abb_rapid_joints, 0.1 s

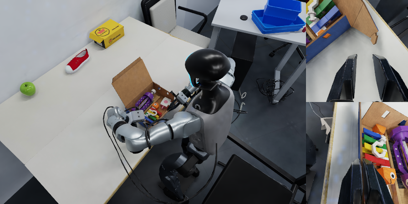R joints -31 -70 62 -42 13 10 9, 172 -13 58, 23 83 -50, 91 0 42, 2. L joints -85 83 -93 7 -27 -30 -73, 218 190 84, -28 -35 -90, -79 62 0, 22. Camera -145 516 958, 37 -46 -81, -78 -63 0
T_ROB_R: MoveAbsJ [-30.8,-69.9,61.9,-41.6,13.1,10.2,8.5], vmax, fine, tool0;
T_ROB_R: g_MoveTo 2.5;
T_ROB_L: MoveAbsJ [-84.7,82.9,-92.7,7.2,-27.2,-30.1,-72.6], vmax, fine, tool0;
T_ROB_L: g_MoveTo 21.8;

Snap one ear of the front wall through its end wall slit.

T_ROB_R: MoveAbsJ [-36.7,-68.9,58.5,-37.8,28.7,14.2,18.0], vmax, fine, tool0;
T_ROB_R: g_MoveTo 0.0;
T_ROB_L: g_MoveTo 22.0;
